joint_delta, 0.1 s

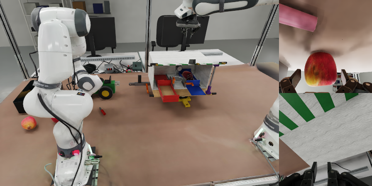R joints 30 1 17 -92 -30 99 -99, 505 -172 482, 43 -25 -87, 48 88 -1, 22. L joints -11 20 7 -144 58 119 16, 325 694 46, -29 78 -55, -94 -35 -1, 83. Camera -546 287 723, 84 -11 -53, -13 -99 1

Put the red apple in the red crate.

R500501500501501500500500 L502516501510503505495501
